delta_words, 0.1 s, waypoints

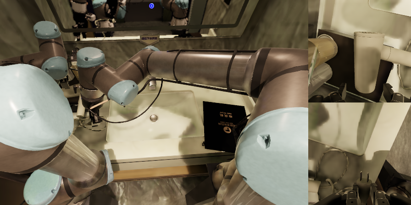R -245 579 332, -23 97 -12, 39 -2 -92, 26. L -435 581 563, -25 96 14, 31 22 -93, 68. Camera 777, 1 80 60, 100 -1 0

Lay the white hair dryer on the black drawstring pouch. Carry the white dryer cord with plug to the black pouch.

R down 1 cw 1 close 26 L right 6 down 14 away 3 tipright 1 open 19
